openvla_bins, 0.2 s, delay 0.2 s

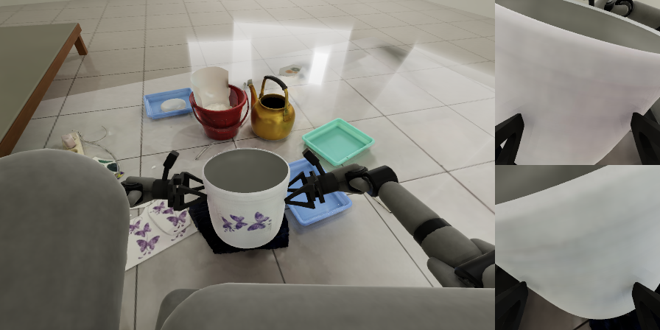R 117 84 704, -94 29 19, 12 -26 96, 90. L -124 73 696, 99 5 12, 10 27 -96, 90. Base. Camera 745, 2 -69 -72

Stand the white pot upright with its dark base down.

128 128 136 150 125 122 253 128 130 132 149 116 144 253 128 128 128
